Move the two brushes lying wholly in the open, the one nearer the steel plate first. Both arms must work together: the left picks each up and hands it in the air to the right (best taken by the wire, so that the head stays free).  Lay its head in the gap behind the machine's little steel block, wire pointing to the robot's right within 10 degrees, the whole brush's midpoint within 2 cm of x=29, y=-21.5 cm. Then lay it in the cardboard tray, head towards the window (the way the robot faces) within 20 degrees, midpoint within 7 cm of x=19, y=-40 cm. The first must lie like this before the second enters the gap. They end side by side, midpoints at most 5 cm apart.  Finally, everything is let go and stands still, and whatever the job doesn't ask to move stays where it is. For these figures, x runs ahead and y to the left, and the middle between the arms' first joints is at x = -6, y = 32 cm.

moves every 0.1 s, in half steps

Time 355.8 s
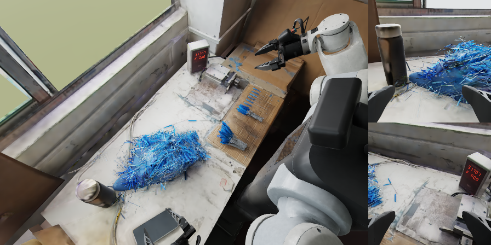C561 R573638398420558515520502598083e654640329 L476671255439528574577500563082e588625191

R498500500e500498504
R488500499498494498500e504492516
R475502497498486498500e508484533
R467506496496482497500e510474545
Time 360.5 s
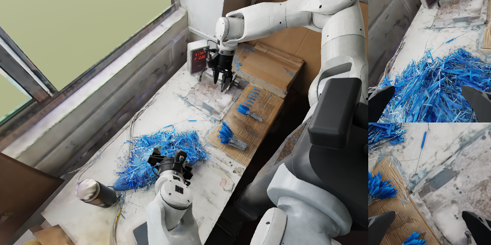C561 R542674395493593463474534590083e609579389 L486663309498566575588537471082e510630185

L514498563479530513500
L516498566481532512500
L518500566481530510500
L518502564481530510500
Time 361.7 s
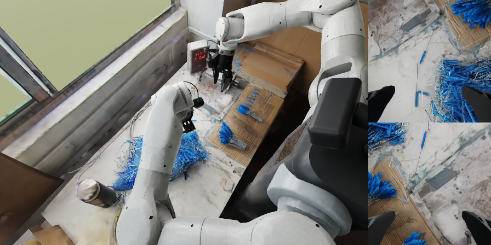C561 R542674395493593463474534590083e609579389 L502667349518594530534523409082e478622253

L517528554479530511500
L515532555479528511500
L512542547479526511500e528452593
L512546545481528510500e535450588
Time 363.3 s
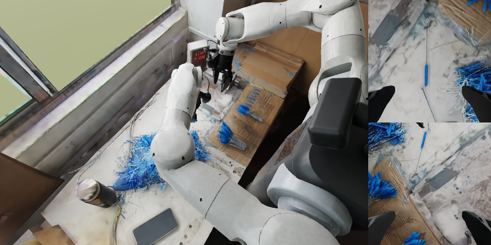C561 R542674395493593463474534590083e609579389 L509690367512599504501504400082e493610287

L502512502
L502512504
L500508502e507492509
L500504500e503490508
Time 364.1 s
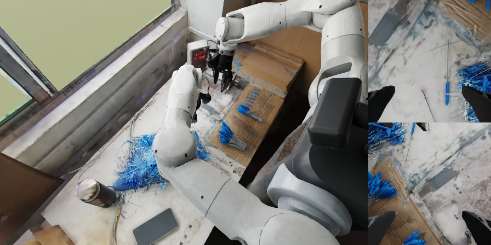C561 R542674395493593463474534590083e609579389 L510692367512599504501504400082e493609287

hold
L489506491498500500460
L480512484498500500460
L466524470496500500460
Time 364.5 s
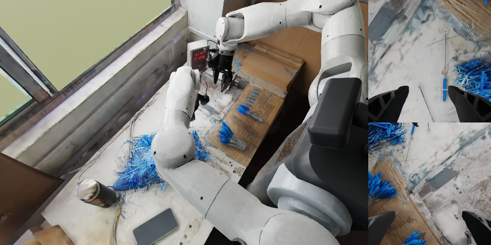C561 R542674395493593463474534590083e609579389 L507693365512599503501503400043e492610286

L463532462496500499467
L474540469496500499479
L485542480496500500492
L494536487
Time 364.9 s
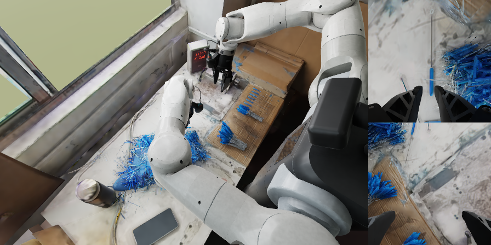C561 R542674395493593463474534590083e609579389 L502701360512599501501501400016e491613284

L497530494
L502526498
L504518498
L502512498e505496505
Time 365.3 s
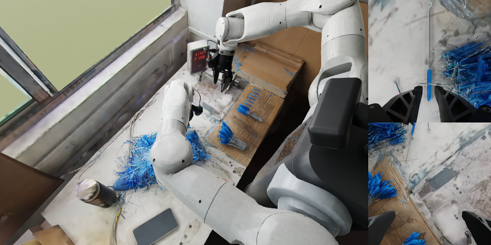C561 R542674395493593463474534590083e609579389 L502705360512599501501500400016e492615284

L502512500e505496507
L498510500
L500510500
L502512498
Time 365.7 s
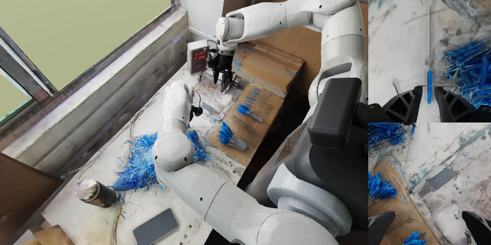C561 R542674395493593463474534590083e609579389 L502707360512599501501501400016e492614285

L502512498
L502514498
L504514500
L502508500
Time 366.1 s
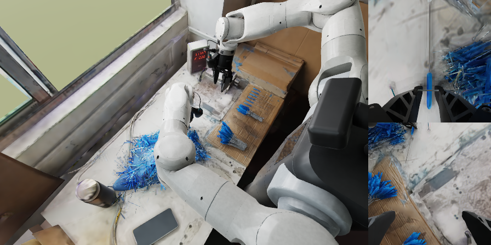C561 R542674395493593463474534590083e609579389 L502709360512599501501500400016e493616285

hold
hold
hold
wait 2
R500500500500500500460 L502502498500500500484
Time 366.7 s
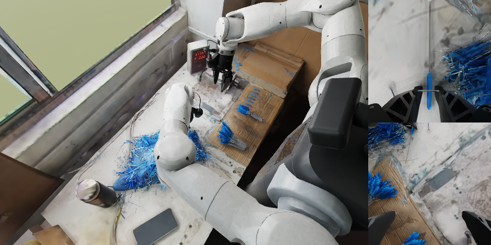C561 R542674395493593463474534590076e609579389 L502709360512599501501500400010e493616285

R500500500500500500460 L502502498500500500484
R500500500500500500460 L500500498
R500500500500500500477
R500500500500500500489
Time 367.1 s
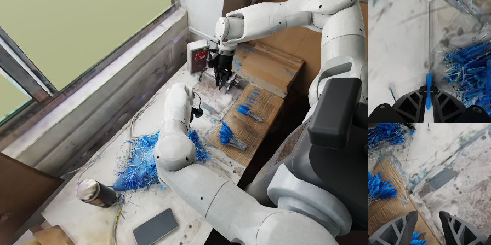C561 R542674395493593463474534590029e609579389 L502709360512599501501500400004e493616285

hold
hold
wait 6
L501496510
L500490520
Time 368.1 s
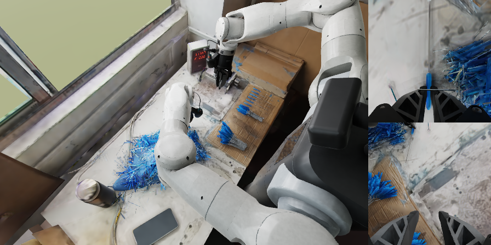C561 R542674395493593463474534590027e609579389 L502709360512599500501500400004e493616285

L504474534
L505458538
L506448533518496502496
L507448523531494504496
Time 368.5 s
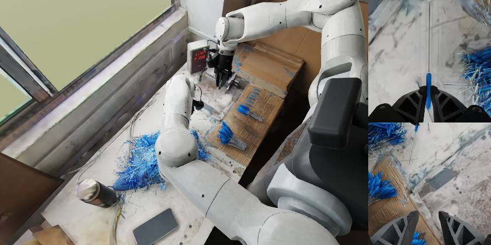C561 R542674395493593463474534590027e609579389 L502701366510599508504508400004e493612285

L511452509535496504496
L524452511537498504496
L519456510537496504496
L524456513537496504496
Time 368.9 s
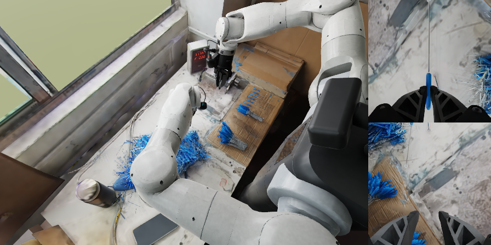C561 R542674395493593463474534590027e609579389 L503693368506595531508531405004e483610273

L528462517535496504496
L535468520535496504496
L539476523537496504496
L539484525537494504496e503548475
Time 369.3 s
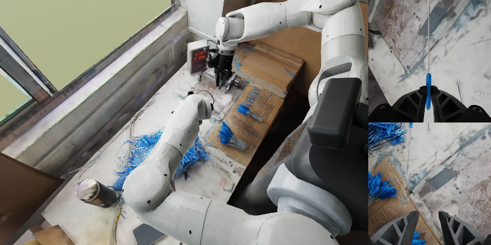C561 R542674395493593463474534590027e609579389 L508686373499581558511558419004e480615265

L542490527535494504496e512556482
L542492527535494504496
L540494527535494504496
L539496525535494504496
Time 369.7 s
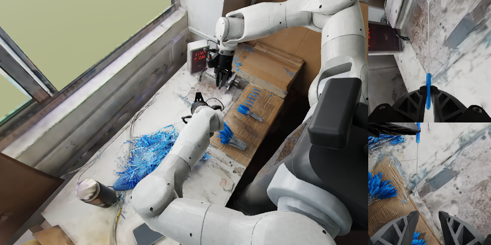C561 R542674395493593463474534590027e609579389 L514684380492563577512578438004e483626262

L540496527535494504496
L540496527535494504496
L536484532527496503496
L537472536518496502496
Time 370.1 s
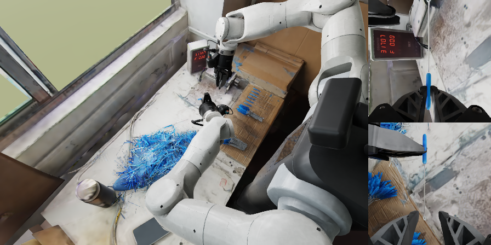C561 R542674395493593463474534590027e609579389 L521681386487545589511589457004e489635263

L525458535510498501496
L515460524
L502462518e503500508
L506470513e506506503
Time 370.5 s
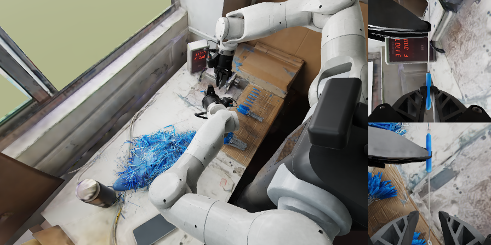C561 R542674395493593463474534590027e609579389 L523674390486543589511590459004e491635267

L507488505
L506492503
L506494503
L504496503
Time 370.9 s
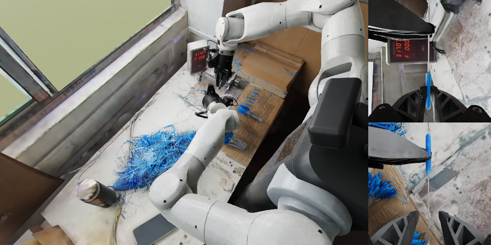C561 R542674395493593463474534590027e609579389 L524674390486543589512590459004e491636267

L504496503
hold
hold
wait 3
R500500500500500500474
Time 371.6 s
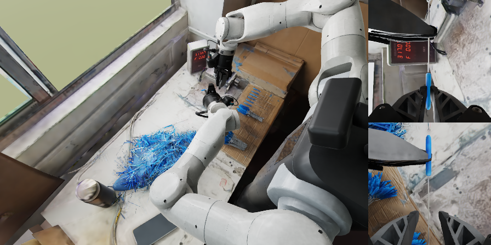C561 R542674395493593463474534590020e609579389 L524673391487542590512591459004e491636267

R500500500500500500474
R500500500500500500487
hold
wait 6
L499498494500500500514
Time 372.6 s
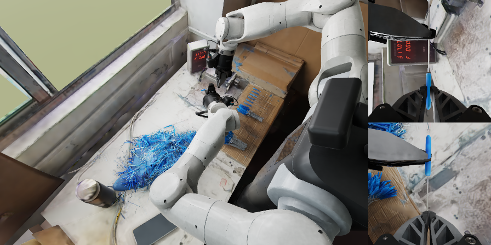C561 R542674395493593463474534590001e609579389 L524673390487542590512591459005e491636267

L498494486500500500512
L489494473498500498509
L480494466496500499500
L465496464483498496500
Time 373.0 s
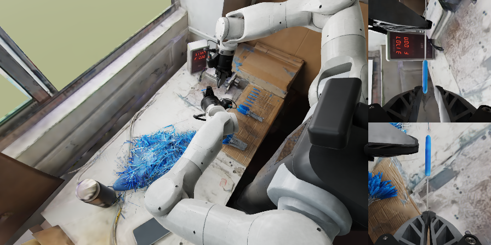C561 R542674395493593463474534590001e609579389 L521673385487546588513588455015e488634263

L457498465471496494500
L450494470469494494500e475466493
L452498472467494494500e481470496
L452502474467494492500
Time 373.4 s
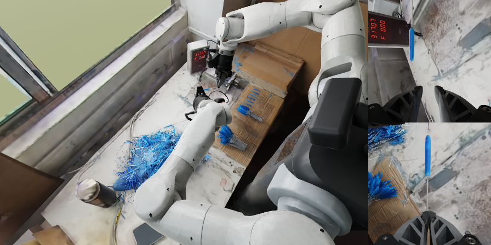C561 R542674395493593463474534590001e609579389 L512674378487567573520574436015e483627262

L447500478469494492500
L445504477467494492500
L445504477467494494500
L447504478467494494500
